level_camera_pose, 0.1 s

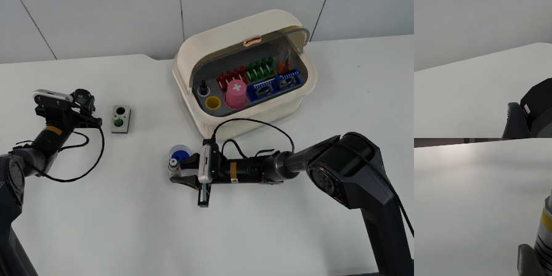R -73 815 303, -96 27 6, 7 1 100, 29. L -327 796 500, 21 33 92, 97 1 -23, 42. Camera 896, 0 90 44, 100 0 0
R482704326404527506507501600029 L418699375521533592597501477042

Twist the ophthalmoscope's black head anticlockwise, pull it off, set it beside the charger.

R482704326404527506507501600019 L416705375522531592597500477030
